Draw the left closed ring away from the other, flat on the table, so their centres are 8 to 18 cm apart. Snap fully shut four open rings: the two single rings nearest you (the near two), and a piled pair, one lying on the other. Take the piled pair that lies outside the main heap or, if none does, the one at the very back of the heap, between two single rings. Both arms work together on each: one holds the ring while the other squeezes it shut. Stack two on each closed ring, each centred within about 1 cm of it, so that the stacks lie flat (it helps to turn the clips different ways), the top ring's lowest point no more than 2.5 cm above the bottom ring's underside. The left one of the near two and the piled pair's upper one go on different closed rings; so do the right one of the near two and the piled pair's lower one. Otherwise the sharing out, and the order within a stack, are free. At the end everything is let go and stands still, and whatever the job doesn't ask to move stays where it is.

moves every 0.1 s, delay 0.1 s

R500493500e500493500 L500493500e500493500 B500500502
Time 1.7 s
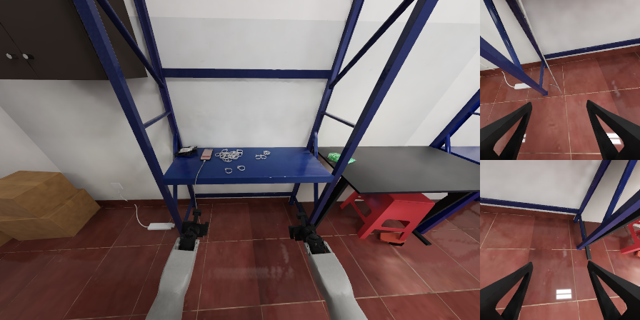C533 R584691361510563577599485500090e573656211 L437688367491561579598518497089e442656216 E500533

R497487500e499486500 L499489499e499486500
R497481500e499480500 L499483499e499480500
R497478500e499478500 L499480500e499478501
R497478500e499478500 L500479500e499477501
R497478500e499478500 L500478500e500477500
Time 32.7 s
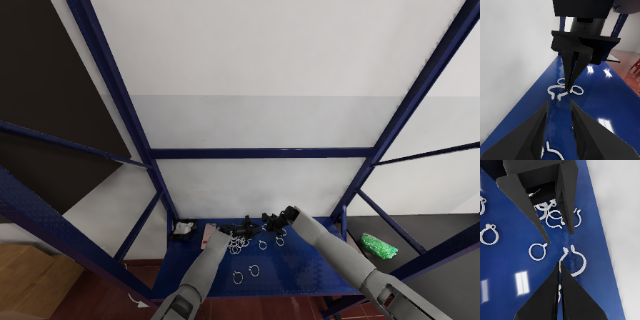C534 R544703361450586508515499599002e615636259 L534701363595519523525492403036e458649253 E500533

hold
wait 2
L504500501
L507501502501501500500
L508501502501501501500
L507499502
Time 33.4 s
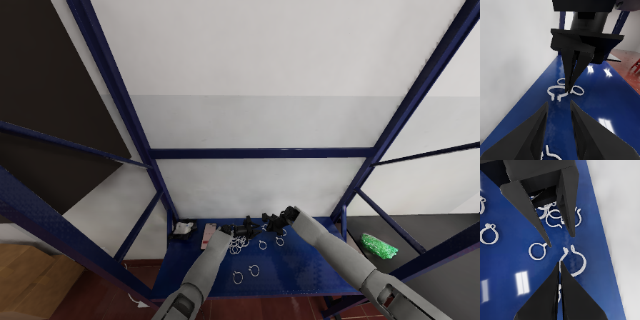C534 R544703361450586508515499599002e615636259 L536702363595520522524493403036e459648254 E500533

L506499502
L507500502
L507501501
L505499500
L502498500
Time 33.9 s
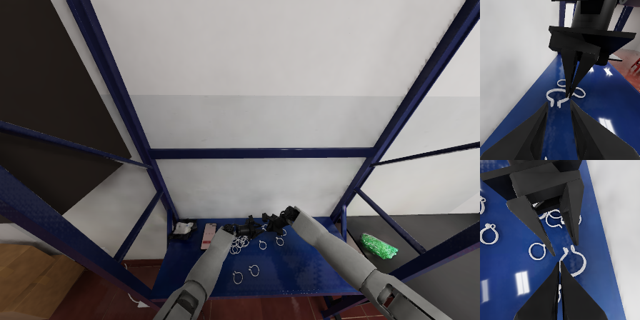C534 R544703361450586508515499599002e615636259 L539702364595520522524493403036e461648256 E500533

hold
hold
L500500501501501500495
L500500501501501500495
L501500501500500500492
L502498500500500500492
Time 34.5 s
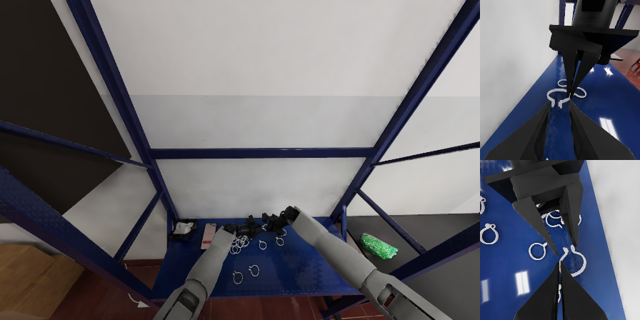C534 R544703361450586508515499599002e615636259 L539702364595520522524494403028e462647256 E500533

L501499499500500500492
L501499499499500500492
L500500498499501500492
L501499498500501500492
L501498499500501500494
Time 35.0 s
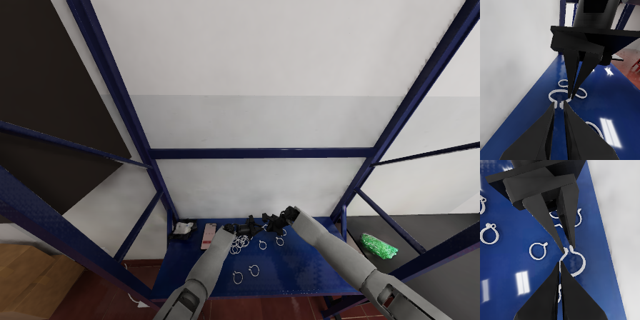C534 R545703360450586508515500599002e615636259 L539702364595520522524494403012e462647256 E500533

R499498500 L501499499500500500495
R499498500 L500499500500500500495
L500499500500500500495
hold
hold
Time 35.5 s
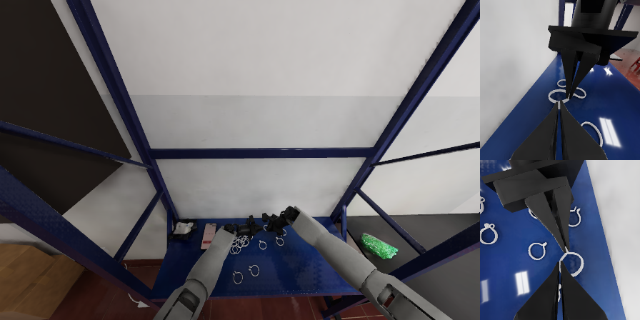C534 R545703361450586508515499599002e615636259 L540703364596520522524494403003e462647256 E500533

L499499500500500500534
L499499500500500500534
L498499500500500500525
L497499500500500500506
R506500500 L483496496
R512502501 L470493492
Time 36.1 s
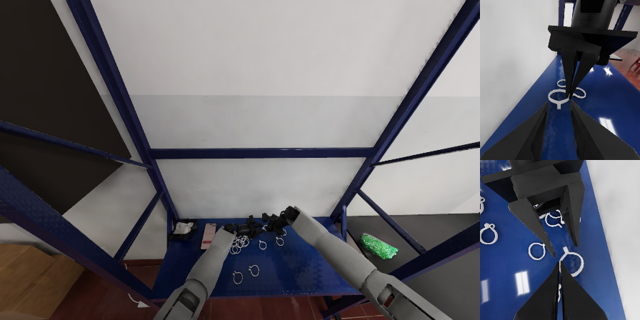C534 R545703361450586508515499599002e618635257 L540701364596519521522494403036e459648254 E500533

R529505486507498493500 L454493476501503500500
R543509471513497485500 L443501459501507501500
R547514460514496483500 L441507445501510502500
R543519459511496485500 L443506443501511502500
R525521474506498492500 L446501444502511501500
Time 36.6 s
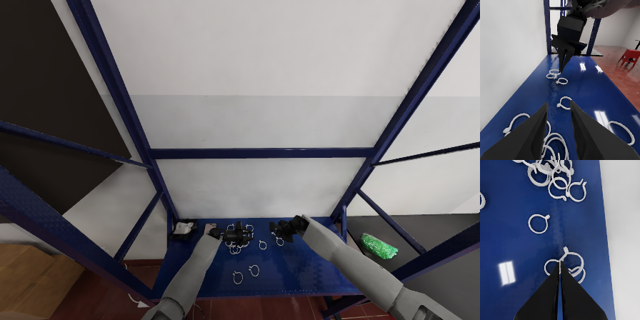C534 R563707351467591524509477597002e628633248 L517699345598519508509497400036e443650242 E500533

R509519487501499497500 L447499447502511501500
R499512498 L466500468501506501500
R494505502 L485502488
R494500502 L498500499
R495499501 L504497500
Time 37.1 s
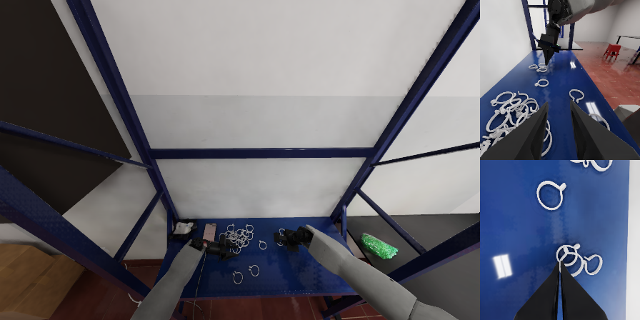C534 R566713348470592525508477597002e632633242 L502700331598521499500498400036e430650232 E500533

R497498501 L502497501
R497498501 L501498501
R497499500 L500498500
R497499500
R498498501
R498498501
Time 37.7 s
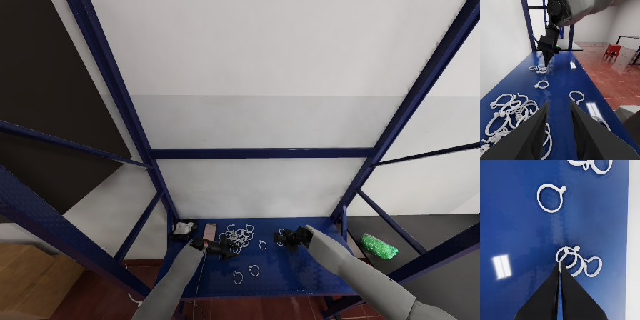C534 R566714347470592525508477597002e632633242 L503699331598521499499498400036e430650232 E500533

R499498501
hold
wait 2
R499502500
R499505501500498501500
R498507501
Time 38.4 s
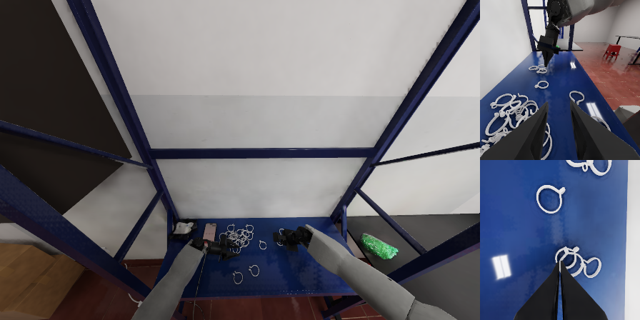C534 R565714348469592524507476597002e631634243 L503699331598520499499498400036e430650232 E500533

R500505501
R500503501
hold
hold
hold
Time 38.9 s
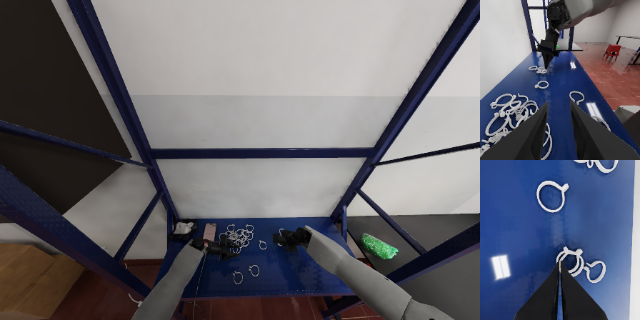C534 R565716348469592524506477597002e630634243 L503699331598520499499498400036e430650232 E500533

hold
R499501499
R499503498
R499503498
R500502498
R500501499500500500517
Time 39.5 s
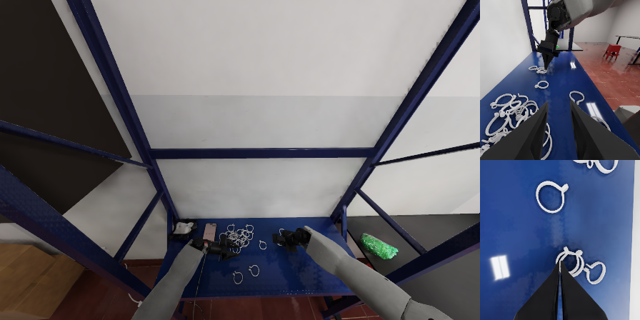C534 R565717348468592525506476597002e630634243 L503699331598520499499498400036e430650232 E500533

R500501499500500500517
R500500498500500500511
hold
hold
hold
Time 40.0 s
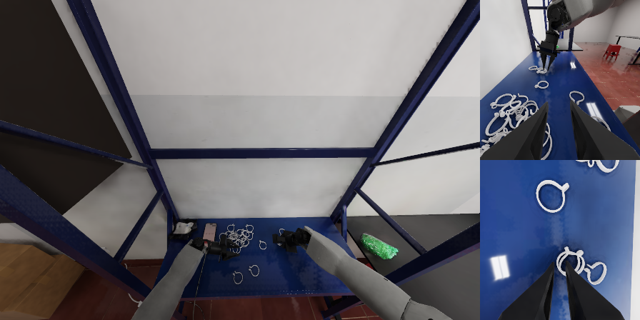C534 R565717348468592525506476597019e630634243 L503699331598520499499498400036e430650232 E500533

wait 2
R500493500
R500487500
R497474498
R497464496499500499500
R481472481496496498500
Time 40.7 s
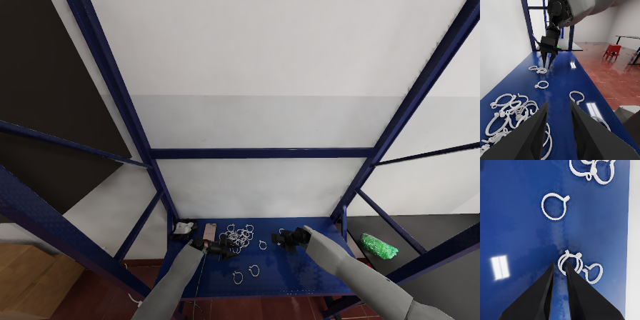C534 R562710346468592524505477597019e631634243 L503699331598520499499498400036e430650232 E500533

R464486467494493498500
R450496457492491498500
R442498451491491499500
R442497454492491498500
R444494458493491498500
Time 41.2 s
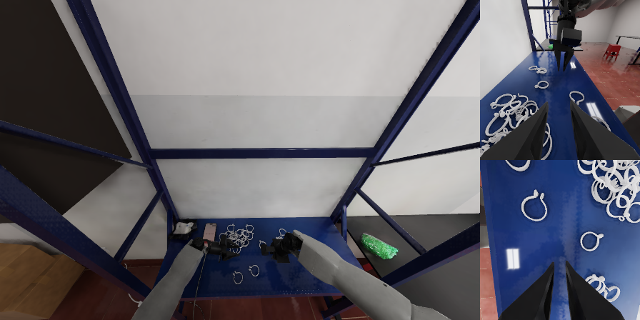C534 R541709323471596505490491599019e629635243 L503699331598520499499498400036e430650232 E500533

R451496465494492499500
R455499469494493499500
R472509482496497499500
R486515494
R498514502
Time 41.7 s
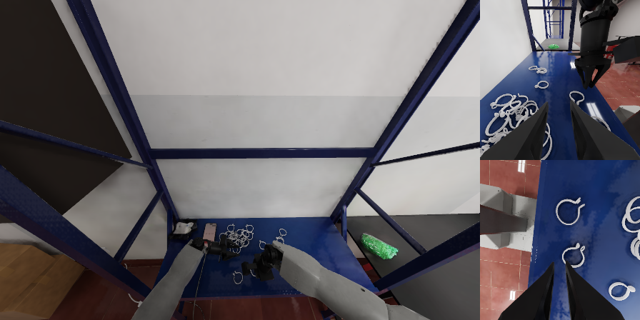C534 R523711310472596495481500598019e621639245 L503699331598520499499498400036e430650232 E500533

R502511501
R501506500
R500503501
hold
Re496502496
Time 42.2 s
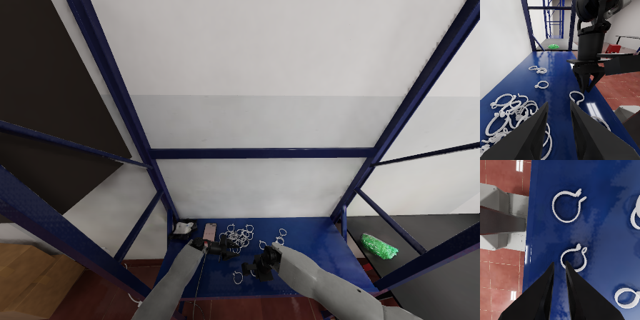C534 R524715310473596495481500598019e620640244 L503699331598520499499498400036e430650232 E500533

Re497502496
R498499499
hold
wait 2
R499502500500499500500
R499505500
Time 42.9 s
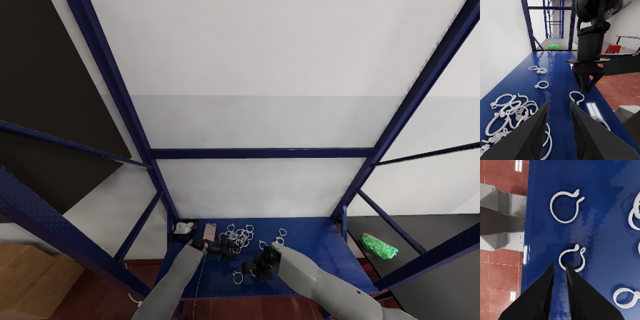C534 R524716311473596495481499598019e619641244 L503699331598520499499498400036e430650232 E500533

R499504499
R499504499
R499505500
R500507500
R500505499
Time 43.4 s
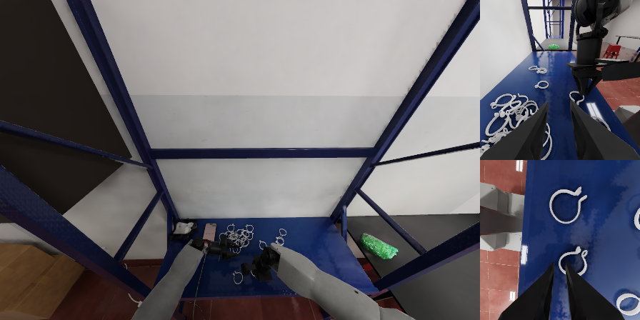C534 R524718311473596495481500598019e618641244 L503699331598520499499498400036e430650232 E500533

hold
hold
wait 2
R500499500500499501495
R499499501500499501495
R500499501500500500492
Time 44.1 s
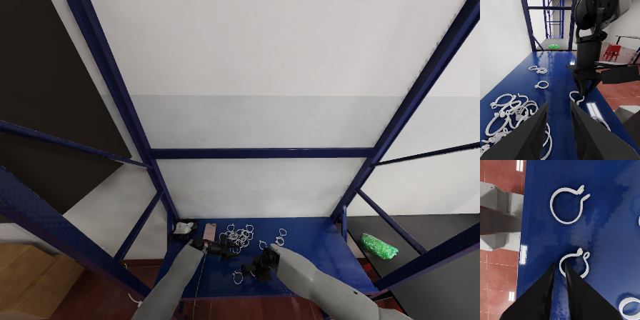C534 R524719311473596495480500598014e617642243 L503699331598520499499498400036e430650232 E500533

R500499501500500500494
R500498500500500500495
R500498500500500500495
R500498501500500500495
hold
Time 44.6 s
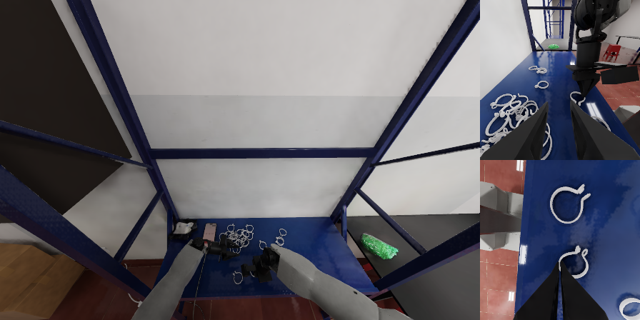C534 R524719311473596495480500598003e617642244 L503699331598520499499498400036e430650231 E500533

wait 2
R500494500500500500509 L503499498500498500500
R500489500 L506499495500497500500
R502476502 L508499493499497501500
R504465504 L507503489498496501500
R509470513500498504500 L507503490498496501500
